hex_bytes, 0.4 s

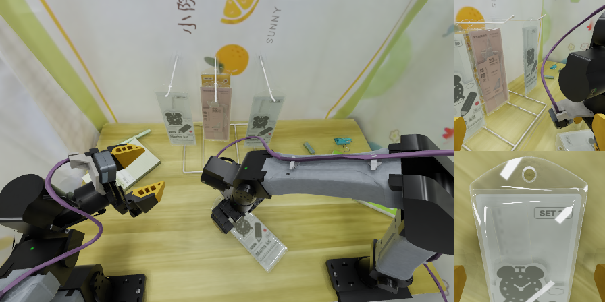R 47 584 189, -6 100 3, 73 3 69, 93. L -152 388 217, 81 0 59, 59 0 -81, 92. Camera 620, 3 83 56, 100 -3 0

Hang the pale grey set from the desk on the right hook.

8227F58987D87A1807002800800800800800800000
